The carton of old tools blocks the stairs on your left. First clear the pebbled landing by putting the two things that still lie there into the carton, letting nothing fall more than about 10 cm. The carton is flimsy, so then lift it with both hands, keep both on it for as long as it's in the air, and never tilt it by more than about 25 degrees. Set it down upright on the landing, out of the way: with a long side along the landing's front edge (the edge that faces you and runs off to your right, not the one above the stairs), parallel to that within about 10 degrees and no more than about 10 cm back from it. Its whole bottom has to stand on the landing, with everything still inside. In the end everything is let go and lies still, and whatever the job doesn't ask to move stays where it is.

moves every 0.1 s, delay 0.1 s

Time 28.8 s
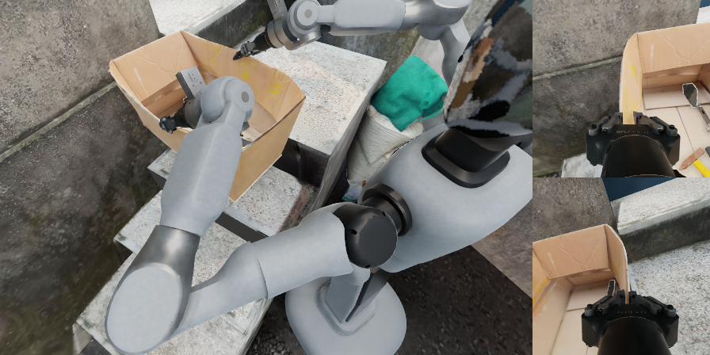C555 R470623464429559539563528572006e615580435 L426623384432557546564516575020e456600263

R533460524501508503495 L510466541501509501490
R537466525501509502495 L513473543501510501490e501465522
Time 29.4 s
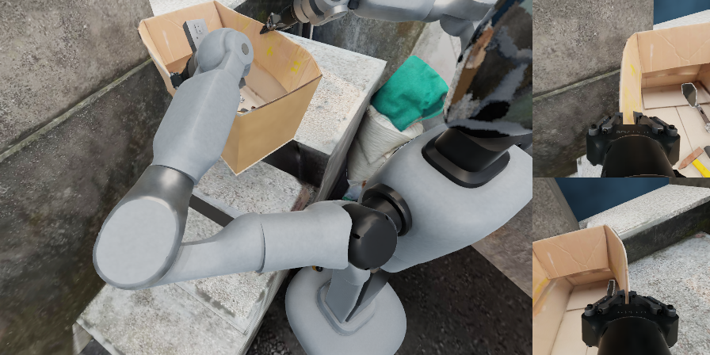C555 R495610480439558554577527558006e631578436 L434610410443557560579516560019e456583278

R545485522501511502495 L519489549501512501490
R546485520501512502495 L521490550501512501490e508474528
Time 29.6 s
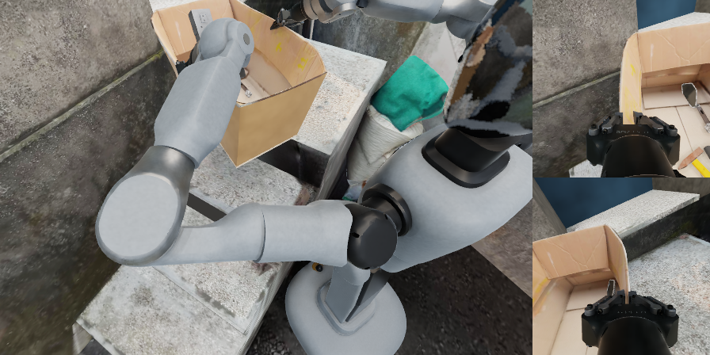C555 R504610484443558559581527551006e637580436 L438609420448556564583516553019e456579284

R546485519502512502495 L521490551501512501490e510471529
R546488517502512502495e525509499 L522491550501512501490
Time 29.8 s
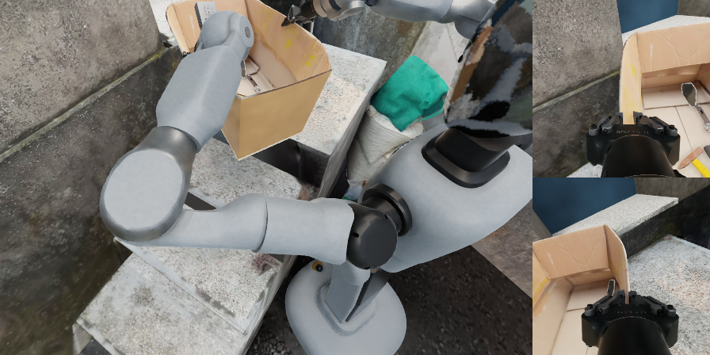C555 R514609489449558563586527544006e642580435 L443608430454556569588516545019e457575290

R546489516502512502495e524510499 L523492551501512501490
R545492515501513502495 L524494551501512501490
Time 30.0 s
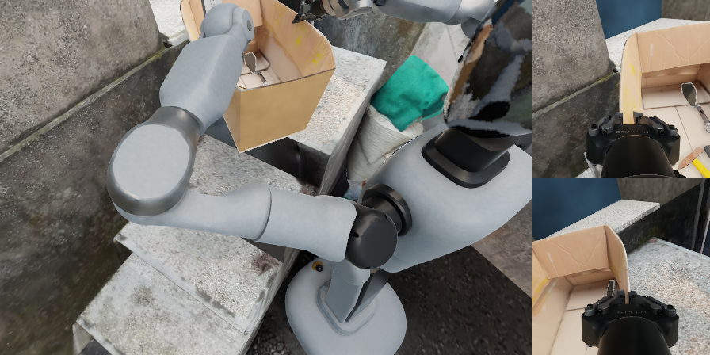C555 R524608492455558568589527536006e647581435 L448608440461556573591516537019e459572297

R545492513501513502495 L525495552501512501490e515478535
R546492512502513502495 L527495552501513500490e519475536
